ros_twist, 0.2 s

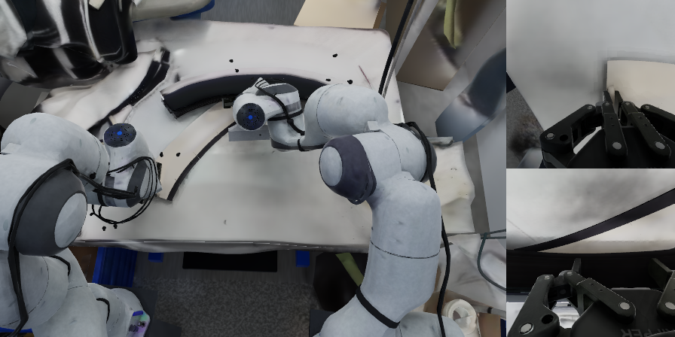R 701 44 33, 65 11 -75, -16 99 0, 88. L 346 273 32, -1 0 -100, 98 -22 -1, 9. Camera -36 -42 1112, 41 3 -91, 11 -99 2

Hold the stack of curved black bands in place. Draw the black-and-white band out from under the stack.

right_twist: {linear: {x: 0.007, y: -0.026, z: 0.000}, angular: {x: 0.00, y: 0.00, z: 0.00}}
right_gripper: {position: 0.088}
left_twist: {linear: {x: -0.058, y: -0.080, z: 0.009}, angular: {x: -0.03, y: 0.01, z: 0.25}}
left_gripper: {position: 0.000}
